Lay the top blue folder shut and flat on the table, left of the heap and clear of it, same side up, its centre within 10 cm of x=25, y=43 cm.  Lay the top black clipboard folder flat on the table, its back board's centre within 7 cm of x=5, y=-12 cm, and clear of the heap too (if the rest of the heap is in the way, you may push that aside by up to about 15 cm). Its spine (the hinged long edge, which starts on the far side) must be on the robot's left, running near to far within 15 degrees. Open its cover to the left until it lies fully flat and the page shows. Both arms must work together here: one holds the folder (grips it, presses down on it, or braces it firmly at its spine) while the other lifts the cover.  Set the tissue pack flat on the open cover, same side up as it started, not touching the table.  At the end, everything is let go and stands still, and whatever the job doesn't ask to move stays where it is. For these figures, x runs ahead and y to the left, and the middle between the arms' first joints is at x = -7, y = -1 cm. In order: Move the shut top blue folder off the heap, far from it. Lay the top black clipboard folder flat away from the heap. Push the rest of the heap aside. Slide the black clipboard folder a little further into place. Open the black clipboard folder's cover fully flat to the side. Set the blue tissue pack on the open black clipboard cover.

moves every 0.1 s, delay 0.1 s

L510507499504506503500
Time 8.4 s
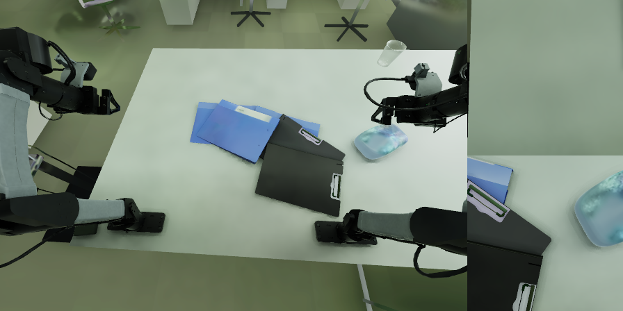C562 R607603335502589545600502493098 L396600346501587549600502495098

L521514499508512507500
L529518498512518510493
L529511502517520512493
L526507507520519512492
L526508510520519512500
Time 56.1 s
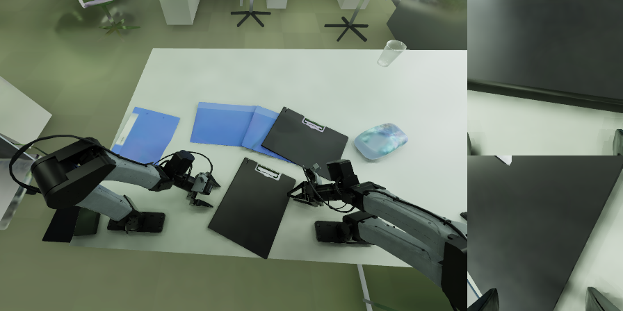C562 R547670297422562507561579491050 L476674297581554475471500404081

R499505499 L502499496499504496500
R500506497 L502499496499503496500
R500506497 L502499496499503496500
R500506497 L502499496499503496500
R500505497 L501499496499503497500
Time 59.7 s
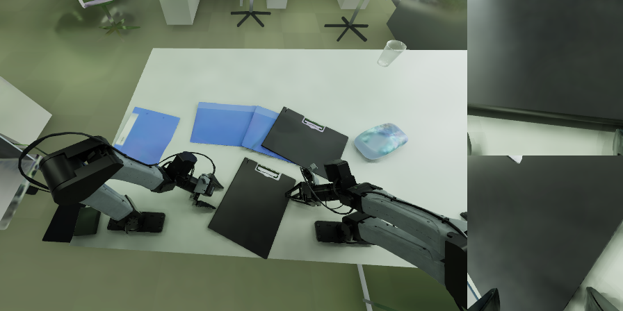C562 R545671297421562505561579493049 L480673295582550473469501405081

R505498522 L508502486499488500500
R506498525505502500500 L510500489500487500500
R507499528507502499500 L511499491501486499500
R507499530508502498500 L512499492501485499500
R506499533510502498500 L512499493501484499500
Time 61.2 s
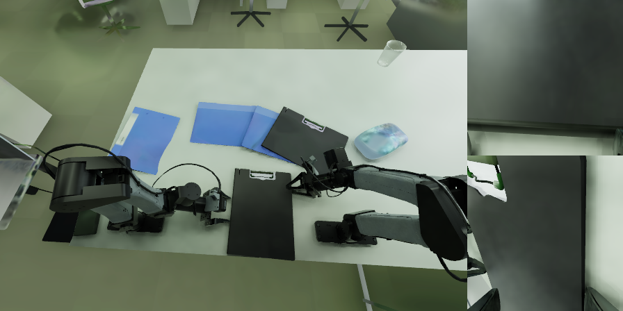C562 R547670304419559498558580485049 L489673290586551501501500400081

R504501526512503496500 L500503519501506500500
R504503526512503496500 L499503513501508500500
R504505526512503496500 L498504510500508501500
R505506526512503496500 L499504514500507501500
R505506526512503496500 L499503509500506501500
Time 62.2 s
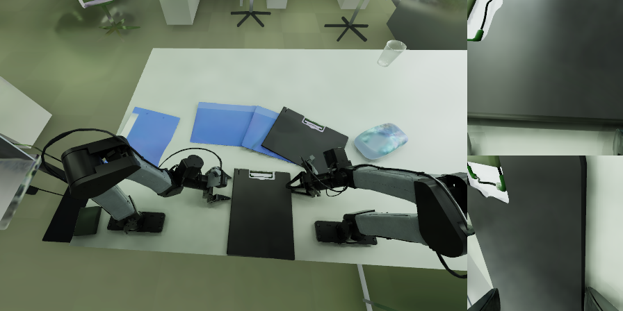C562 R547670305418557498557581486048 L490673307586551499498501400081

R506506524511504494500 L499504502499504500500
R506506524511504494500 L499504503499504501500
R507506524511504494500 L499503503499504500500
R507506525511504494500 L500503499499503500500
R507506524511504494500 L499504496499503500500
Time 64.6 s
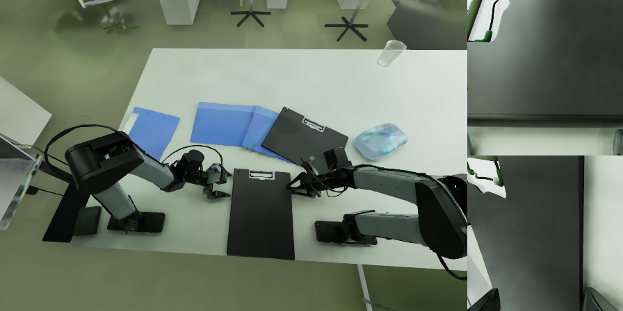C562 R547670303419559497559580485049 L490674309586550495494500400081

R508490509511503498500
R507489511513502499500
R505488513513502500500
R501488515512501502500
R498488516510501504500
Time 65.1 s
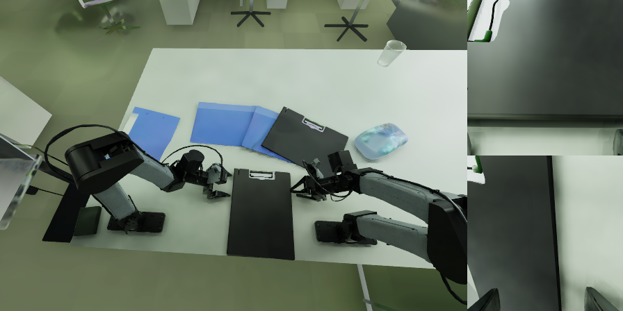C562 R551671301424565500565575487049 L490674309586550495494500400081

R497488517509501505500
R496487517509501505500
R496487518509501505500
R496488517509500505500
R495488515508500505500
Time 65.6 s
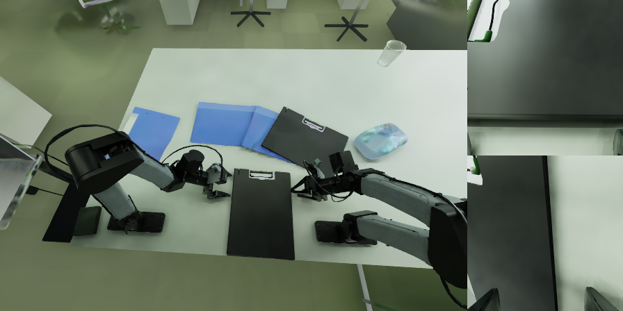C562 R552671301425566502565575488049 L490674309586550495494500400081

R495488513508499505500
R495489510506499505500
R495491507504499504500
R496493505502499503500
R498496502
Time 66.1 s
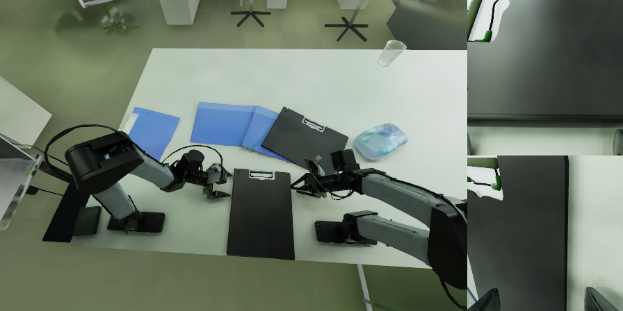C562 R551668305423563507562578493049 L490674309586550495494500400081

R499498500
hold
R500501498
R500501499
R500501499
R501501499
R501502499
R501502498
R500502498
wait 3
R500505499
R500508498
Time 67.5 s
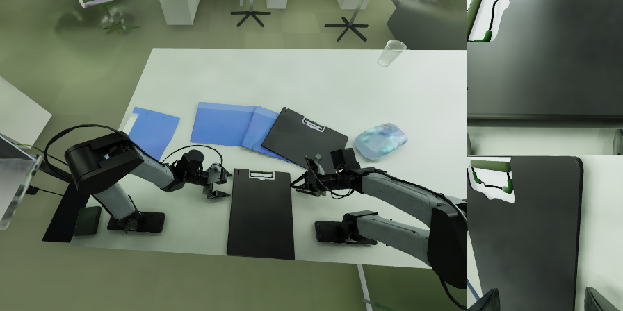C562 R550668305422562506562578493049 L490674309586550495494500400082

R500510498
R499511498
R499513497
R499513496
R499511497
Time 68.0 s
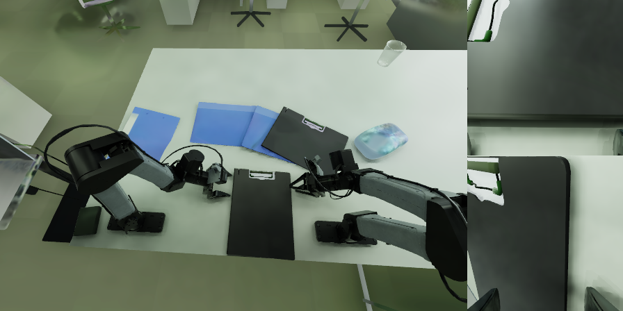C562 R550671305422562506562578493049 L490674309586550495494500400081

R499508497
R500507496
R501507495
R501508494498500498500
R501508495498500498500
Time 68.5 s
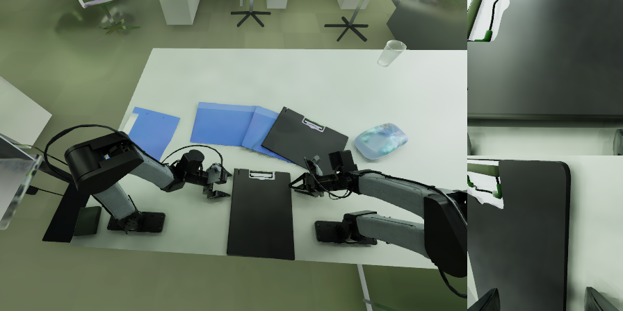C562 R550671306421561507560580494049 L490674309586550495494500400082

R501508495497500498500
R502508495497500497500
R503507494497501497500
R503507494497501497500
R504507494497501497500
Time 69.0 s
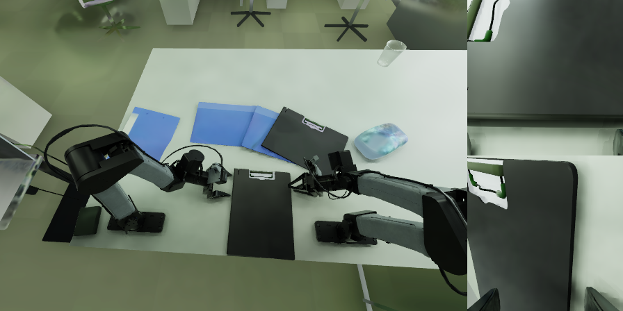C562 R549670306420559507559581495049 L490674309586550495494500400082

R503507494497501497500
R503507495497500497500
R503507495497500497500
R502504497497500496500 L505500500500501500500
R500501500498500496500 L511500499
R500501500498501497500 L515500500500502500500
R501501501498501497500 L519500499
R502501501498502497500 L514500501
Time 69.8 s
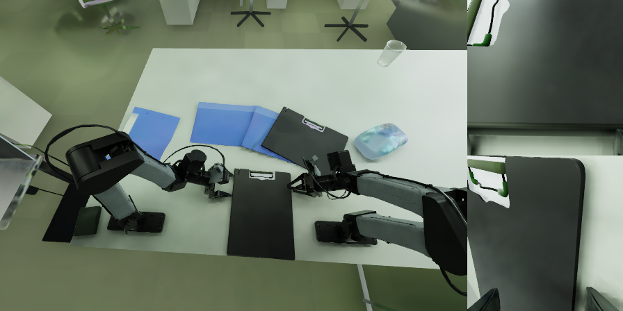C562 R548671305420560506559580495049 L493674309586551495494500400082

R502501501499501497500 L510500500
R502501501499501497500 L508500500
R502501501 L508500501
R499500501 L508500501
R496498501 L508500501
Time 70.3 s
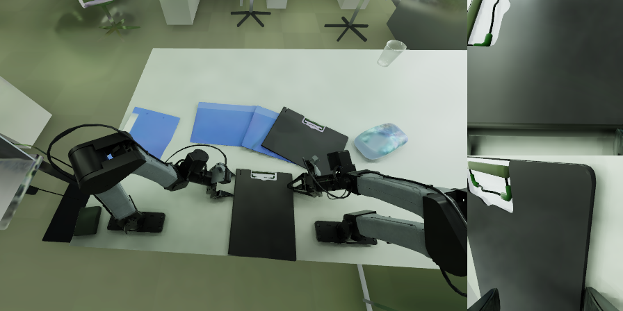C562 R548671306420560506560580494049 L493674309586551494493500400082

R494495501 L507500501
R494493501 L507500501
R492480501 L507500501
R491466501 L507500501
R491466501499499503500 L506500501
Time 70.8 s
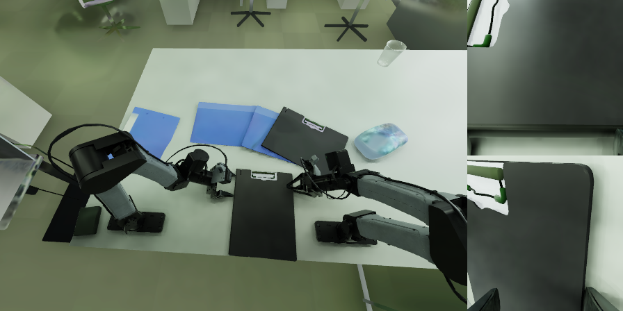C562 R548670304425566506566575491049 L494674309586551493493499400082

R488460506501499506500 L504500501
R487460507501499506500 L502500501
R485458508503499506500
R486460510504499507500
R487463510504500507500
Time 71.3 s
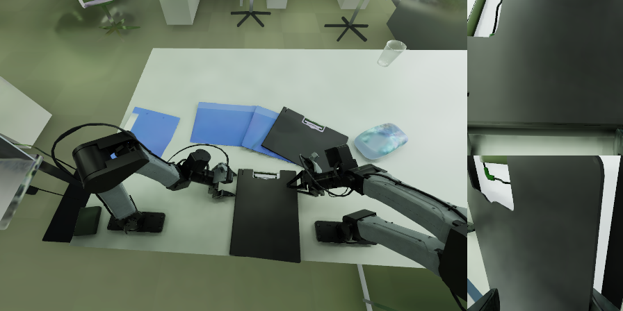C562 R546662304426567504566574490049 L495674309586551494493500400082

R488467510504500507500
R488467509505499507500
R488467510505499507500
R488468510506499507500
R488468510506499507500
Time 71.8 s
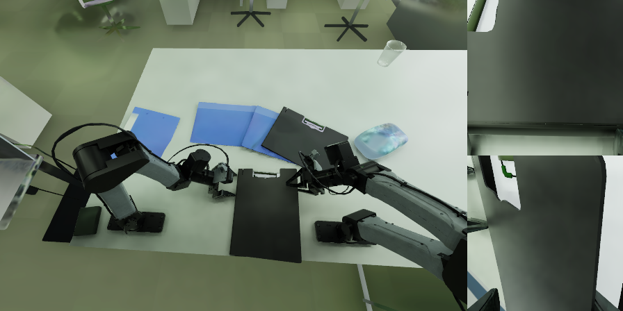C562 R545658304426567503566574488049 L495674309586551494493500400082

R488468510506499507500
R489469511506499507500
R490472511506499507500
R491474510507499507500
R491475510507499507500
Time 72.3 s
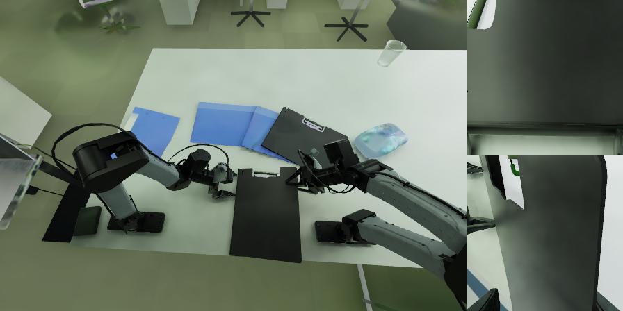C562 R544656304426567503566574487049 L495674309586551494492500400082

R491475510507499507500
R491476510507498507500
R492478509506498506500
R493484506504498505500
R496491503503499504500
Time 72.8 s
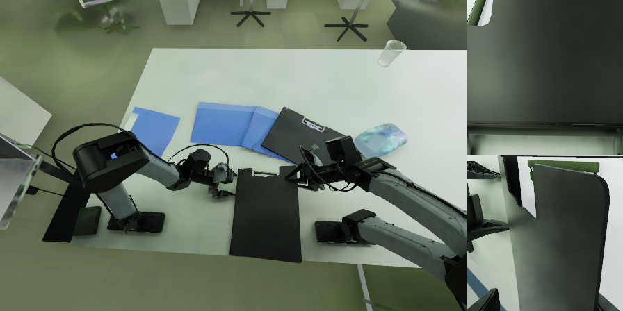C562 R542651306424564506564576491049 L495674309586551494492500400082

R498496501502499503500
R499498500
R499501500
R500502500
R501503500
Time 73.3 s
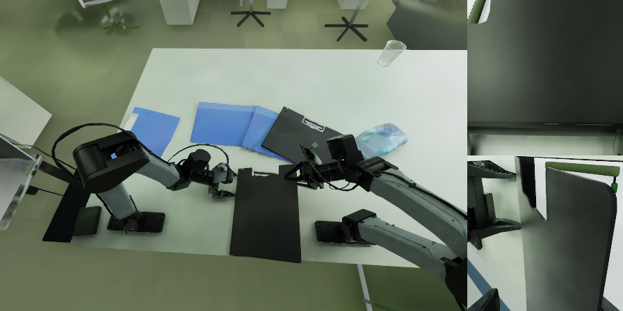C562 R541649307422562506561579493049 L495674309586551494492500400082

R501503499
R501504499
R501504499
R501504499
R502503499
R502503499
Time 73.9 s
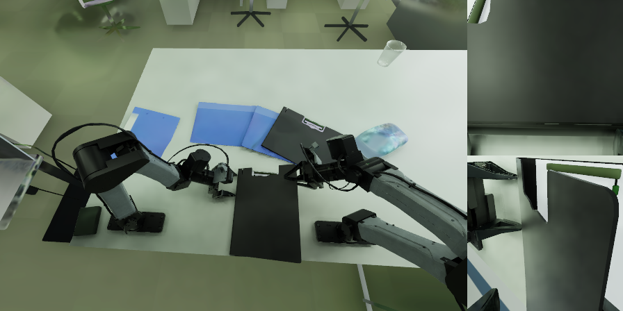C562 R541650307422562506561579493049 L495674309586551494492500400082

R501502499
R501502499
R501502499
R501502499
L495488490505501501495
L490475482509501501495
L486466471514501502489
L486463468517500502491
L487474467517497505485
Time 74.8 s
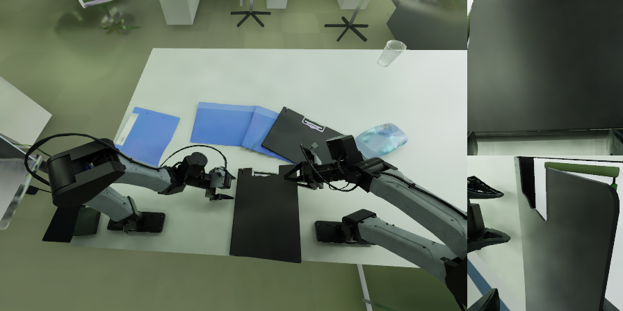C562 R541650306422562506561579493049 L493665302586550495489510401072

L487486467517494508490
L487497479513493509494
L489501482513491509491
L490502482514489509492
L493500473516489508488
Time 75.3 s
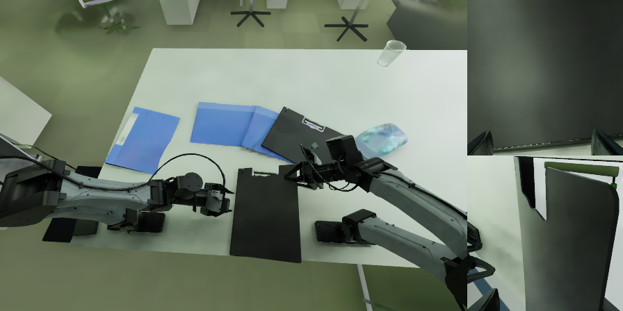C562 R541650306422562506562579493049 L492658285583556505485530406052

L496494472517488506492
L499490477518486504487
L502485479518485502491
L501488491514486501495
L499491491515485502489
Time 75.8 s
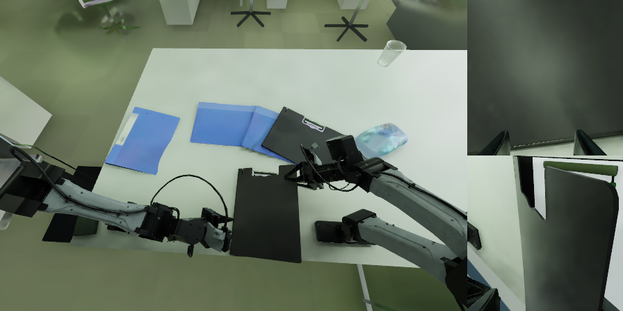C562 R541650306422562506562578493049 L492657265579560517482548414037

L499491487516486503489
L500490482515488502494
L501489479516489502491
L500490480518487503491
L499492490514488502495
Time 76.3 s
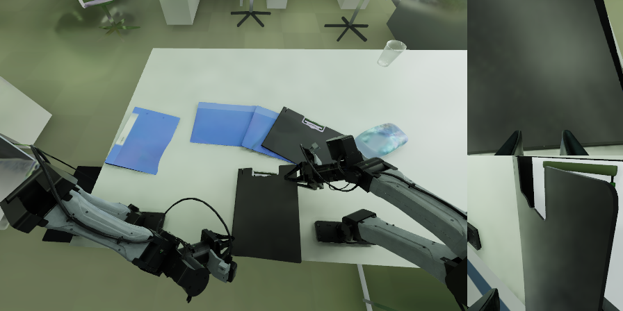C562 R541650306422562506562578493049 L494656253573560533485562423019

L500493489515490502491
L500494491517490504491
L509496485519491506494
L512497481520492508500
L513500488520492510500
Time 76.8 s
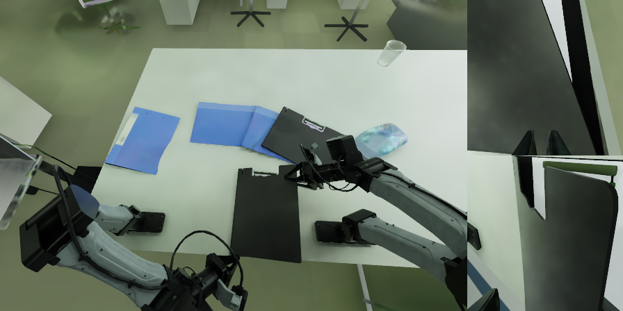C562 R541650306422562506562578493049 L499656241567558547483573433008

L515502493521493512500
L515506498521494513500
L515508499522495513500
L506504505517496510500
L504507509515497508492
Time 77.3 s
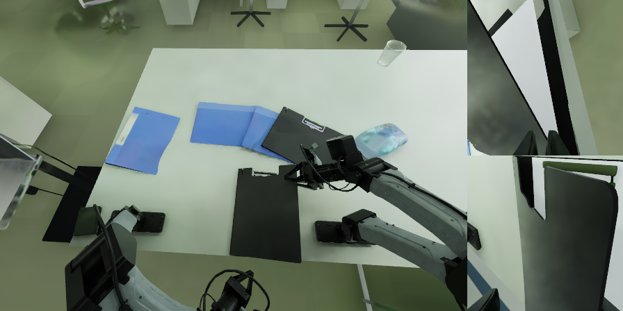C562 R541650306422562506562578493049 L508661233556558559475580445008

L502507513514497507492
L506508511512497505500
L505509513511496504500
L502507515509496503500
L502503514508497501500
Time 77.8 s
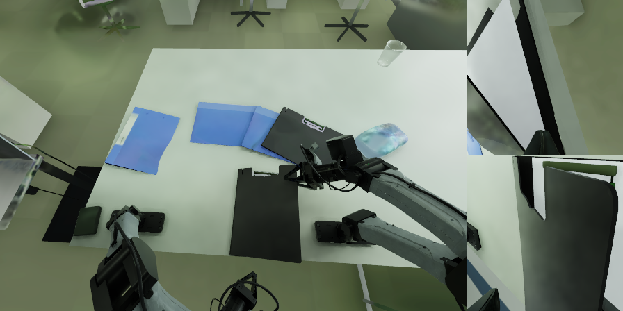C562 R541650306422562506562578493049 L510667234549557565468582453000

L502502513507497500500
L502502512506498499500
L503503512506498499500
L503503512506498499500
L503502512506498499500
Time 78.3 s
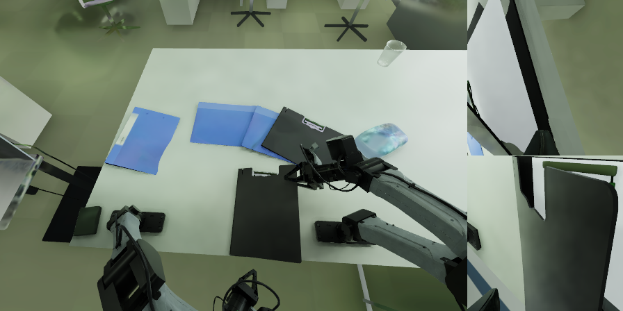C562 R541650306422562506562578493049 L511670235548557567467582453000

L502501510506498499500
L502497509505498499500
L502495508505499498500
L502495508505499498500
L501495509505499498500
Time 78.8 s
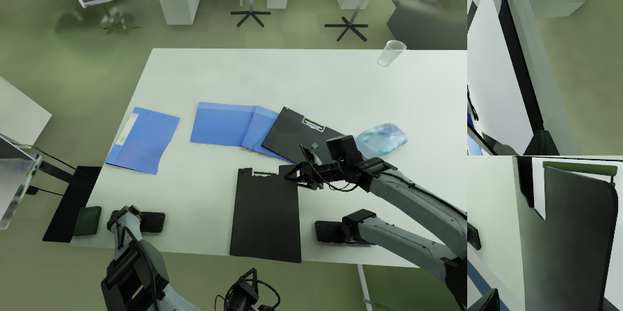C562 R541650306422562506562578493049 L511671236547557568467582454000

L501496508505499499500
L500497506504499500500
L499499504
hold
hold
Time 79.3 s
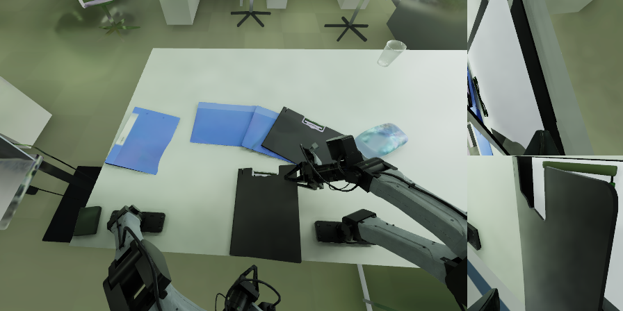C562 R541650306422562506562578493049 L511670238547553571468585458000

hold
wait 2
L506501505
L511503512
L515504517
L516505520
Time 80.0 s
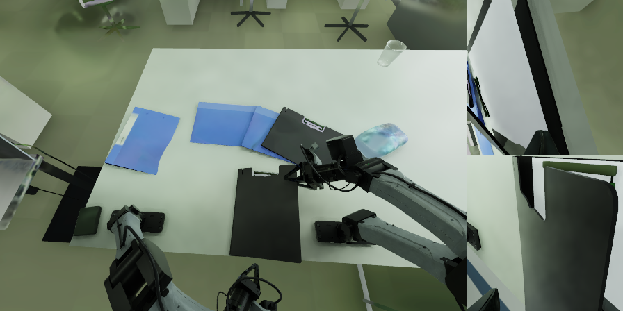C562 R541650306422562506562578493049 L514670241546553571469585457000

L514506517
L513505513
L510508506
L507512503
L503517501
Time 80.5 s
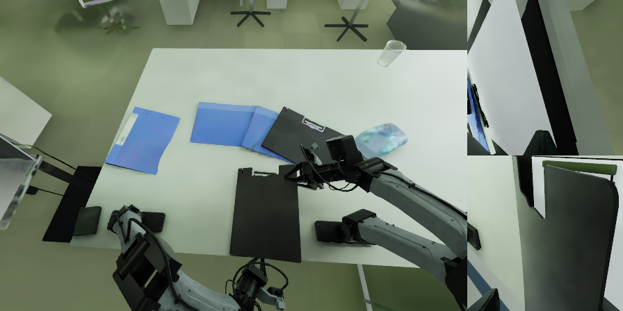C562 R541650306422562506562578493049 L518673246546553571468585457000

L501522501
L499520501
L499513501
R493486500500501499500 L498512501
R486473499499502498500 L497512501
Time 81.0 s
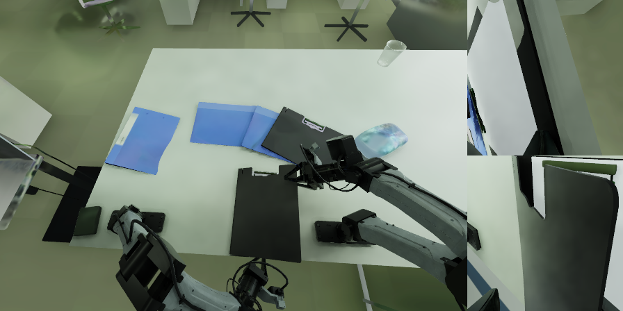C562 R541650306422562506562578492049 L519675246547552572470586458000

R481463499 L497512501
R476456503500503499500 L497512501
R475459504499504498500 L496512501498500503500
R475464504498505498500 L496512500498500503500
R472468505497505497500 L496511500497500504500
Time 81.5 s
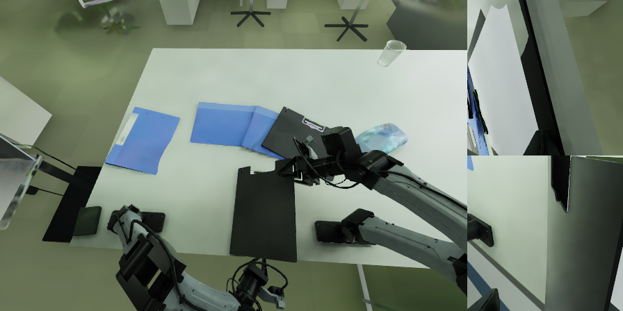C562 R531636306423564506564577495049 L520676247548550572471587460000

R470471506497505497500 L496511500498500504500
R469472507498504497500 L496510500497500504500
R466473508499504498500 L496510500497500504500
R464475509499505498500 L496510500497500504500
R466478508499505498500 L496510500497500504500
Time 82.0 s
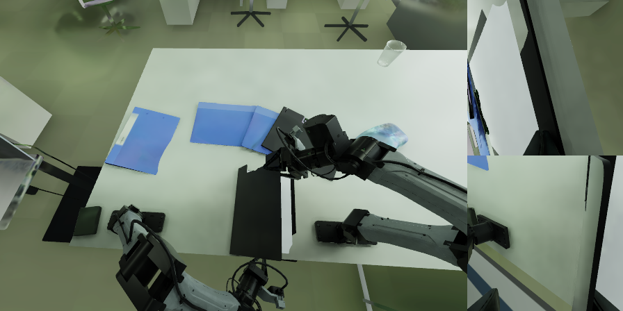C562 R518627307426567505566575494049 L520676247549549572471587460000

R465479509499505498500 L496510499497500504500
R463480509500504498500 L496510499497500504500
R466482508500504499500 L495510499497500504500
R478487506500504499500 L495495499497500504500
R491492505500504500500 L495480499497500504500
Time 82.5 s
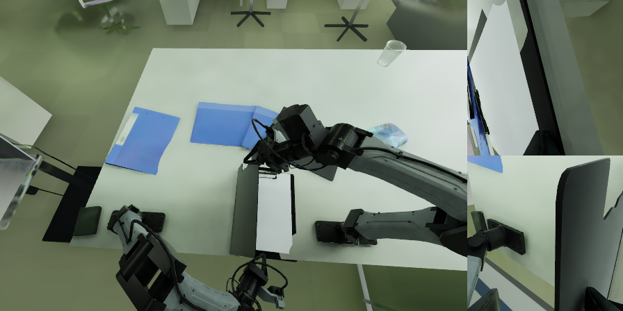C562 R505622309427568505568573493049 L520676247549549572471587460000

R497494504500503500500 L496477499497500503500
R497494503 L490467490496500502500
R497494502 L486457481496500499500
R497494502 L485452477496500496500
R497495502 L481445472495501492500
